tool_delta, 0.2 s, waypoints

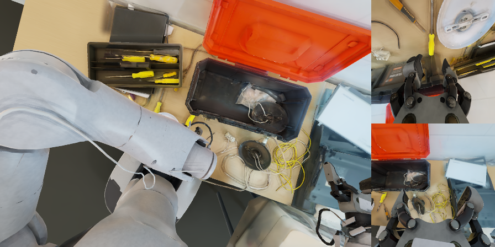R 421 439 -159, 23 58 78, 96 1 -29, 121. L 1 652 -86, -4 99 15, -88 -11 46, 43. Camera 770, -1 100 -10, 100 1 0

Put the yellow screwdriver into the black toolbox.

L498498514500499504499
